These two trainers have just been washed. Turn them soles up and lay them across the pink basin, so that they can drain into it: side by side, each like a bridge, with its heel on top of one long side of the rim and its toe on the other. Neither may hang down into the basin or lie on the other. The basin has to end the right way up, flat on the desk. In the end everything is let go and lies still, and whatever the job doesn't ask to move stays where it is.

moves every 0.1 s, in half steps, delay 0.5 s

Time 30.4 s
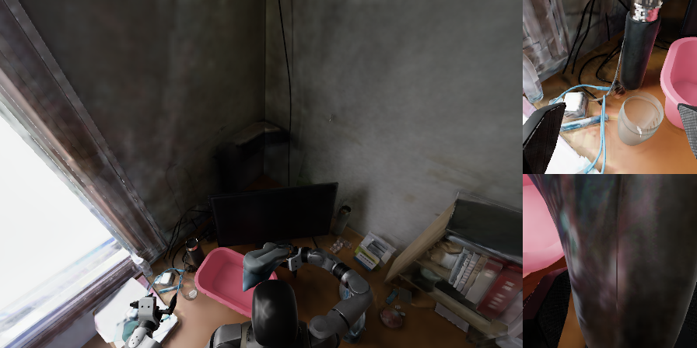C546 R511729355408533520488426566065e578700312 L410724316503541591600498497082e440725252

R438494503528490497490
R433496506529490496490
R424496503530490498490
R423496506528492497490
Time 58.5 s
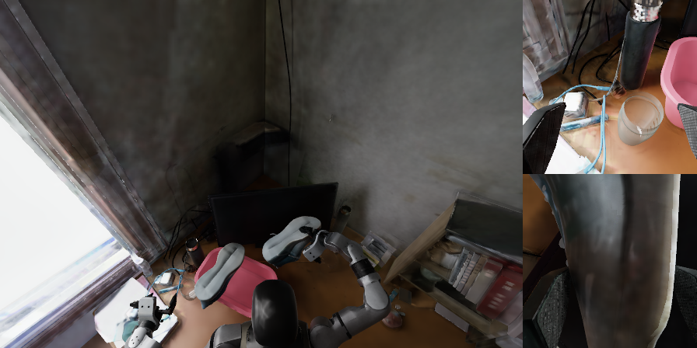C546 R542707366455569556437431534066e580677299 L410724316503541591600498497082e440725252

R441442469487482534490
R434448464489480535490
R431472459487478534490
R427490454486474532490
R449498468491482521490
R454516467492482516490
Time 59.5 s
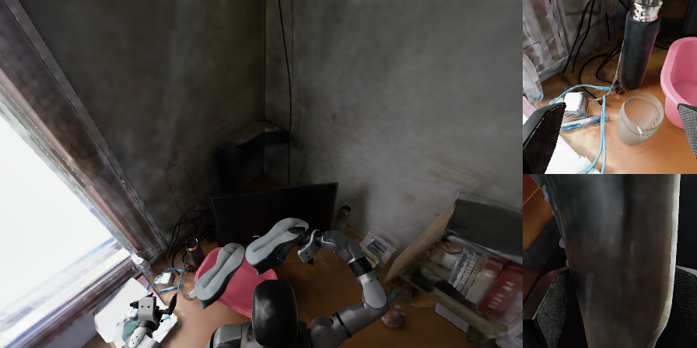C546 R526698357428558539453419534066e579677301 L410724316503541591600498497082e440725252

R457558462493478510490
R457560457493476510490
R460558458494476509490
R465556461494478509490
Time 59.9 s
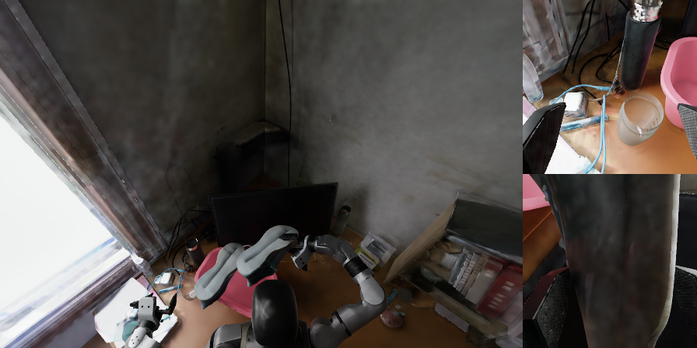C546 R517703351419552528457416533066e579678303 L410724316503541591600498497082e440725252

R476538470496484505490e496522518
R481530474496486505490
R481522477499488506490
R479522478499486506490
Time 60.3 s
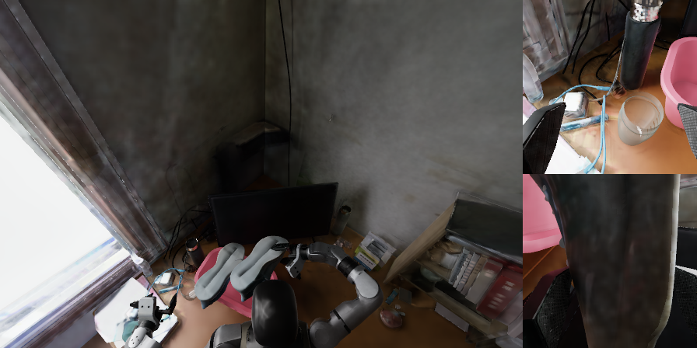C546 R509714345414548515458415532066e578681307 L410724316503541591600498497082e440725252

R485520479499488506490
R487518482496490505490
R491512484498492504490
R492510486498492504490
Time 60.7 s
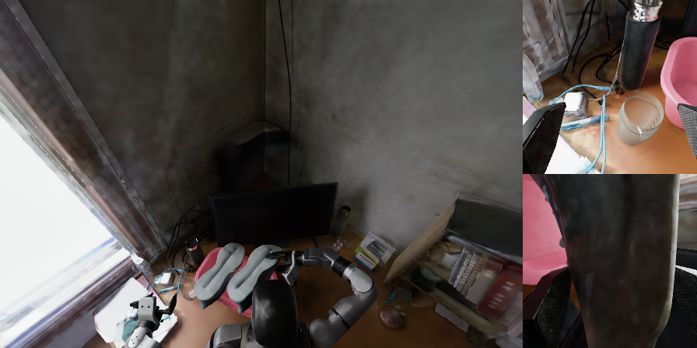C546 R505721341411546506458414530066e576684311 L410724316503541591600498497082e440725252

R494510485498492504490
R494510485498492504490
R494508485498494504490
R493508487497494502490
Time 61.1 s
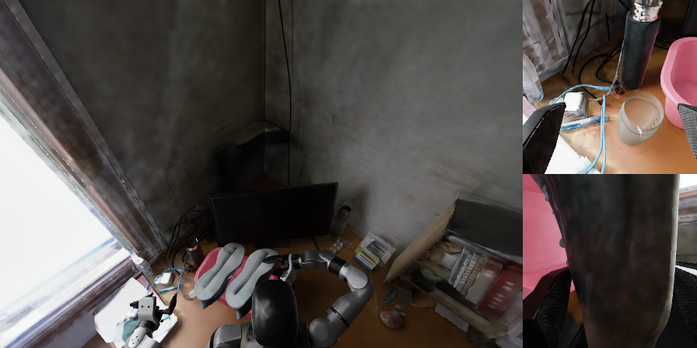C546 R503724339410544502459414529066e575687313 L410724316503541591600498497082e440725252

R496504488
R497502490
R500500490
R500500490
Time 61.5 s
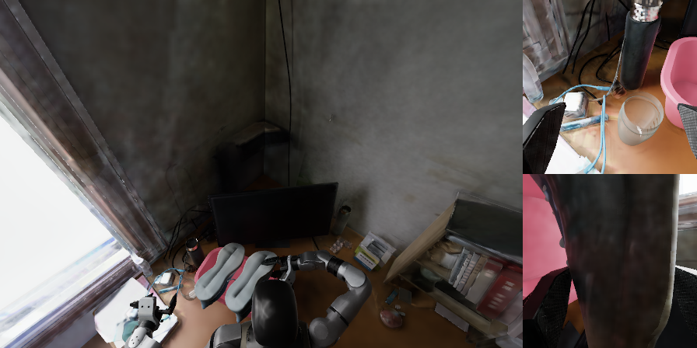C546 R502726338409542499459413528066e574688314 L410724316503541591600498497082e440725252

R500500490
R500500490
R500500493
R501500494
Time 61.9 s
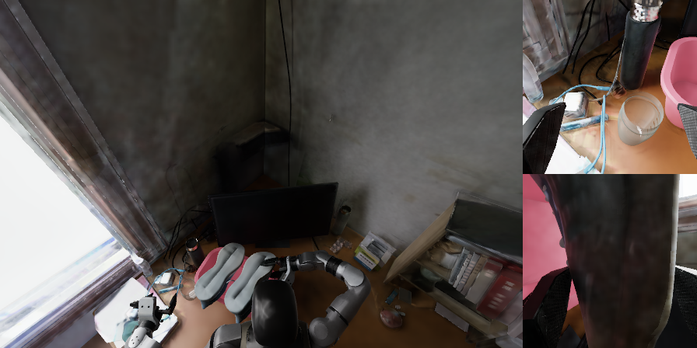C546 R501727338409542498459413529066e574688315 L410724316503541591600498497082e440725252

hold
hold
hold
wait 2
R490516500
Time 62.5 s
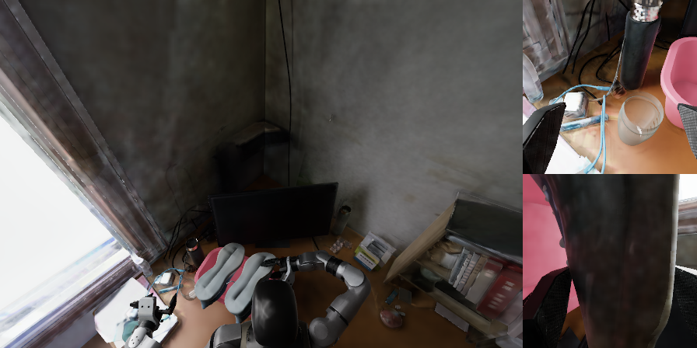C546 R501726337409541497460413529066e574689315 L410724316503541591600498497082e440725252

R480532502501498502490
R476540505
R479536505
R488524511
R495518506
R499512506503500498518
R500508503502500496518
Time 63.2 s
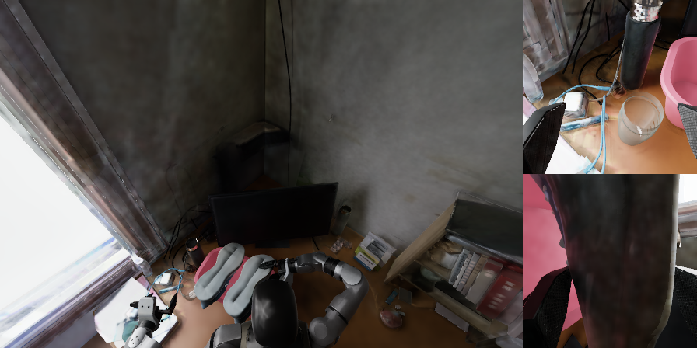C546 R499732335409541494459413529066e573690316 L410724316503541591600498497082e440725252

R501508502504500495514
R501506502
R501506502
R501506502
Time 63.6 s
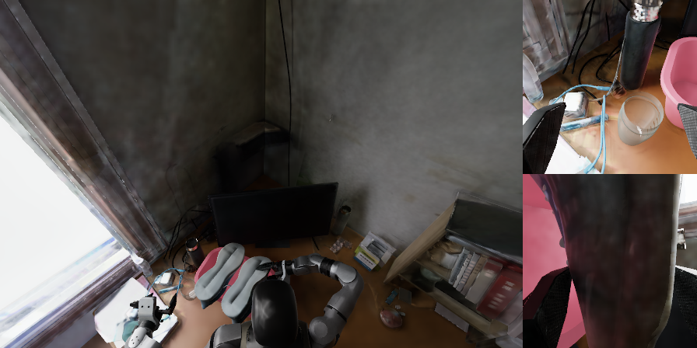C546 R497734336408539496462412529068e571693318 L410724316503541591600498497082e440725252

R501504502
R527492503
R551480502
R570464501
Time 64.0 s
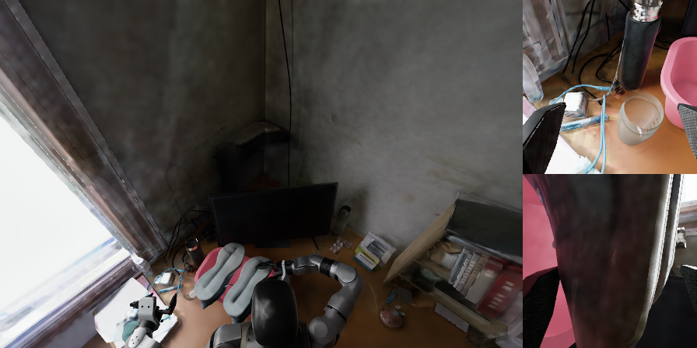C546 R497734336408539496461412528082e571693318 L410724316503541591600498497082e440725252

R575456498
R576452497
R576446497498500501500
R549466496
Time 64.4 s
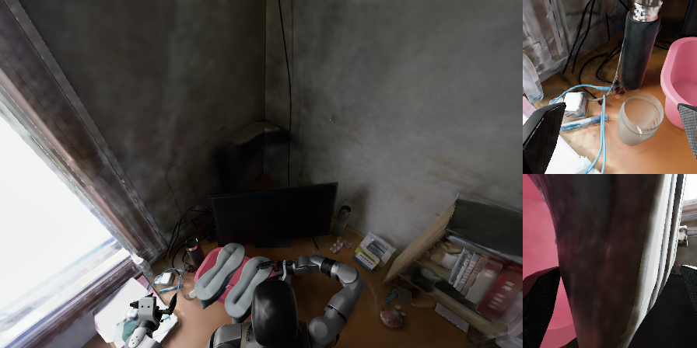C546 R501733337409540498461412528082e573692316 L410724316503541591600498497082e440725252

R522484496
R503498498
hold
hold
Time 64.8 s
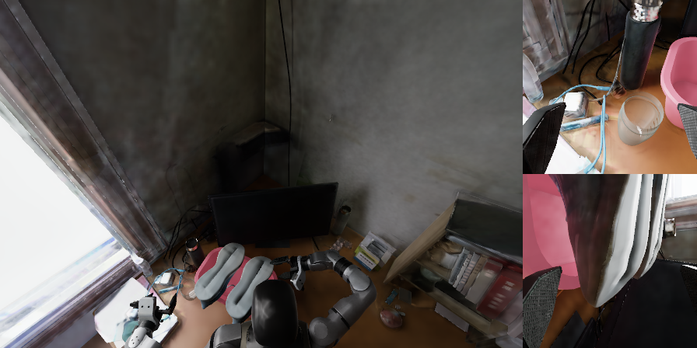C546 R515724338409541498460412526082e578688310 L410724316503541591600498497082e440725252

hold
hold
hold
hold
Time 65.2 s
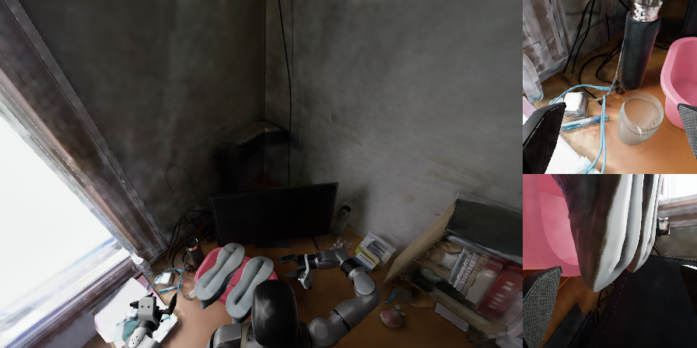C546 R517722337409541498460412526082e580687308 L410724316503541591600498497082e440725252

hold
hold
hold
hold
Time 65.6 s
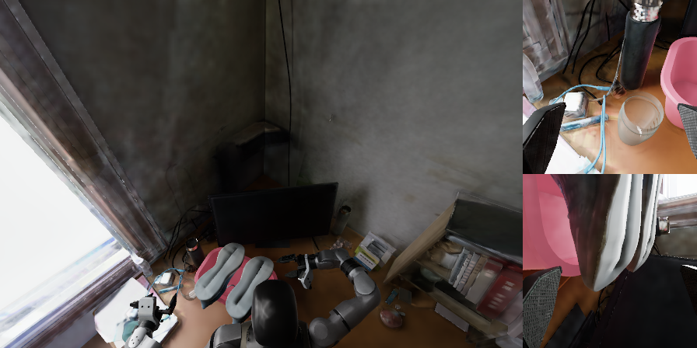C546 R518722338409540498460412527082e580687308 L410724316503541591600498497082e440725252

hold
hold
hold
hold
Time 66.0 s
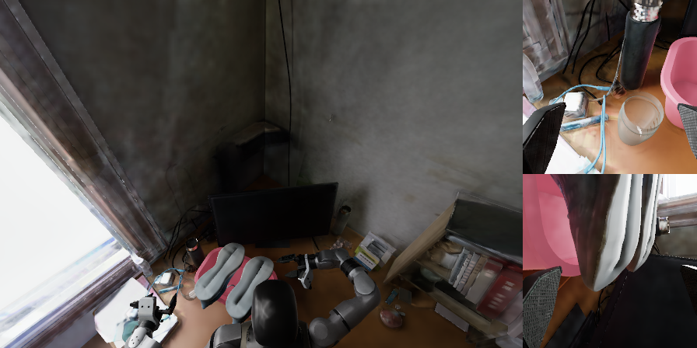C546 R518722338409540498461412527082e580687308 L410724316503541591600498497082e440725252

done
